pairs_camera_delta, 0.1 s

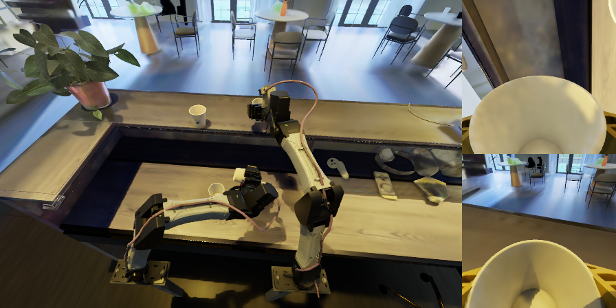R 121 -206 793, -24 -54 80, 97 -19 16, 67. L 68 90 766, 2 -52 86, -24 83 50, 67. Camera 857, 1 -66 -75

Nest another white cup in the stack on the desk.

R: position x=+0 y=+0 z=+0 rotation rx=-0.1 ry=+0.1 rz=-0.1 grip=-5 | L: position x=-21 y=-13 z=-13 rotation rx=-10.0 ry=+20.5 rz=-19.7 grip=-4
